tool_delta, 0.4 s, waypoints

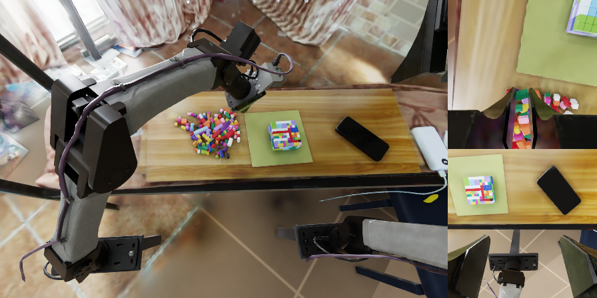R 348 240 238, -2 87 49, 100 0 4, 87. L 76 491 339, 55 82 18, 25 4 -97, 15. Camera 557, 2 93 37, 100 -3 0

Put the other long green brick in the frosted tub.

R500500500500500500501 L485504414510494476485
